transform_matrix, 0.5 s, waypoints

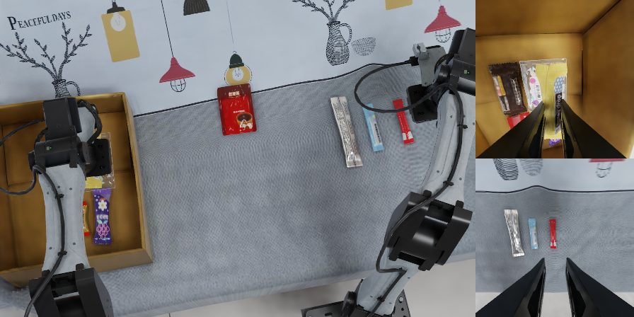R 363 -424 148, 17 0 -99, 0 -100 0, 32. L 394 220 109, 21 -5 -98, -11 -99 3, 23. Camera 32 3 1419, 23 -4 -97, -19 -98 0
right matrix: 0.986 0.001 0.166 0.363 0.002 -1.000 -0.004 -0.424 0.166 0.004 -0.986 0.148; gripper: 0.032
left matrix: 0.970 -0.114 0.213 0.394 -0.106 -0.993 -0.050 0.220 0.217 0.026 -0.976 0.109; gripper: 0.023

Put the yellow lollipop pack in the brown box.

right matrix: 0.986 0.005 0.169 0.363 0.005 -1.000 0.000 -0.424 0.169 0.001 -0.986 0.148
left matrix: 0.965 -0.062 0.254 0.406 -0.060 -0.998 -0.015 0.233 0.255 -0.001 -0.967 0.087; gripper: 0.020
